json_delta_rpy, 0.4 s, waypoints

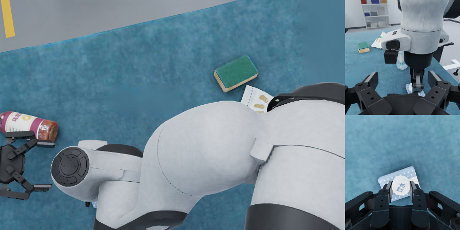R 313 133 44, 0 -1 -100, -34 -94 1, 29. L 379 214 186, -26 -90 -34, -96 28 0, 85. Camera 140 8 1010, 31 -10 -95, -31 -95 0

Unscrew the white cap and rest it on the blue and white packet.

{"right": {"position": {"x": -1.8, "y": 3.1, "z": -0.9}, "rotation": {"roll": 0.5, "pitch": 0.1, "yaw": -0.5}, "grip": 0.00}, "left": {"position": {"x": -0.1, "y": 0.1, "z": 0.3}, "rotation": {"roll": 0.2, "pitch": 0.0, "yaw": -0.1}}}
